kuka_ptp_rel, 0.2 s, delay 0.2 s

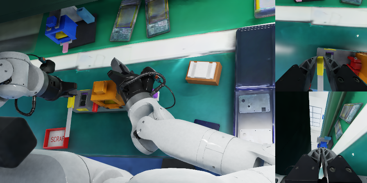R joints -69 -65 13 -104 110 -37 -1, 378 153 129, 78 62 -3, 6 -13 -99, 0. L joints 67 -3 -45 -126 -138 35 65, 300 330 72, 16 8 -98, 15 -99 -6, 18. Camera 19 -339 817, 32 48 -82, 17 -88 -45

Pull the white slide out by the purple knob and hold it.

R: PTP_REL {A1 0.10, A2 0.58, A3 -0.14, A4 -0.31, A5 -0.53, A6 -0.08, A7 -0.35}
L: PTP_REL {A1 0.25, A2 -0.28, A3 0.24, A4 0.18, A5 0.57, A6 -0.17, A7 -0.22}
L: GRIP(0.0)
